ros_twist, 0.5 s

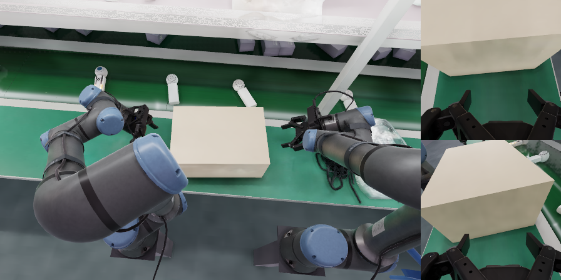R 413 -228 124, -1 80 -60, 99 -7 -11, 88. L 364 287 116, 0 -53 -85, -100 0 0, 88. Camera -91 40 1015, 46 2 -89, 8 -100 2

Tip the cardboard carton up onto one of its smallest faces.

right_twist: {linear: {x: -0.012, y: 0.004, z: -0.021}, angular: {x: 0.19, y: -0.17, z: 0.09}}
right_gripper: {position: 0.088}
left_twist: {linear: {x: 0.000, y: 0.000, z: 0.000}, angular: {x: 0.00, y: 0.00, z: 0.00}}
left_gripper: {position: 0.088}
